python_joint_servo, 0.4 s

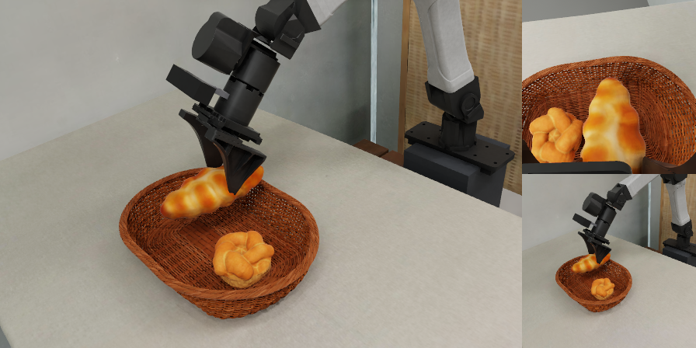R joints -16 106 82 -25 -6 -6, 454 -118 110, 66 -8 -75, -13 -99 -1, 61. Camera 792 459 548, -48 -68 -55, -77 63 -11
arm.servo_j([-0.281, 1.857, 1.434, -0.432, -0.102, -0.108])
arm.gripper.move(0.061)

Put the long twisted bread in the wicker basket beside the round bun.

arm.servo_j([-0.306, 1.973, 1.426, -0.272, -0.094, -0.106])
arm.gripper.move(0.056)
